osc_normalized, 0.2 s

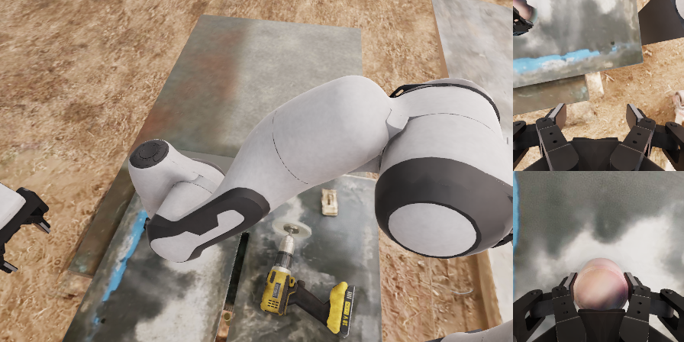R 393 176 21, -2 2 -100, -22 -98 -2, 53. L 331 415 226, 0 0 -100, -83 55 0, 70. Camera 7 61 782, 59 -12 -80, -19 -98 0

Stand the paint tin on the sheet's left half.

[0.000, 0.000, 0.000, 0.002, 0.000, -0.006, 0.69, 0.000, 0.000, 0.000, 0.000, 0.000, 0.000, -0.65]
